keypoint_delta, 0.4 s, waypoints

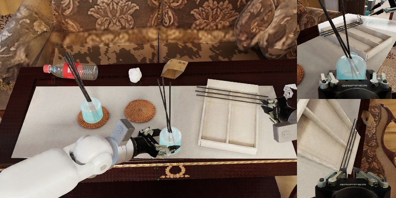R 342 779 715, -19 53 82, -16 -85 51, 15. L 54 850 635, 71 49 50, 58 0 -82, 68. Camera 886, -2 72 69, 100 2 0

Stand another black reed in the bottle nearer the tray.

R533522519502514488515509499 L500502499493502508504502492
